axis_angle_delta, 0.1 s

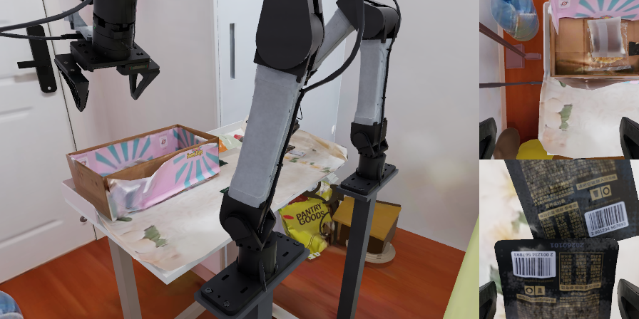R 314 -243 14, 26 3 -96, 12 -99 0, 95. L 274 306 271, 43 0 -90, 0 -100 0, 98. Camera -276 573 401, 62 -68 -40, -74 -67 -1

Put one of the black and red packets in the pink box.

right gripper: 9.0
left position: 0.0 0.0 0.0; rotation: 0.94 0.33 0.10 0.1; gripper: 9.8
